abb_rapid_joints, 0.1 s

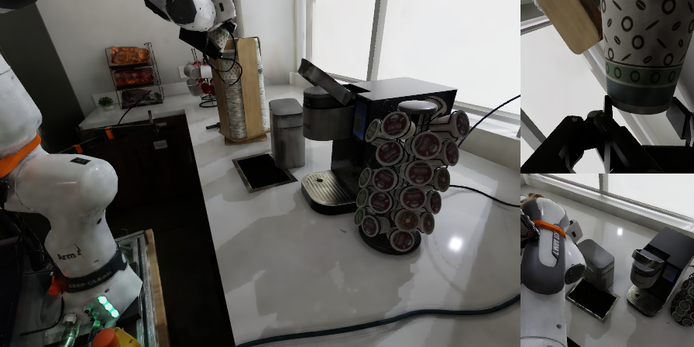R joints 55 -9 -13 -110 123 165 -93, 537 456 532, 57 82 -6, -66 50 56, 55. Camera 204 -541 495, 33 80 -49, 90 -43 -9
MoveAbsJ [55.4,-8.8,-13.2,-110.2,123.2,165.1,-93.2], vmax, fine, tool0;
g_MoveTo 54.9;

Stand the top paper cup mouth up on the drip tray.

MoveAbsJ [54.3,-19.2,-18.2,-129.0,133.1,154.9,-88.9], vmax, fine, tool0;
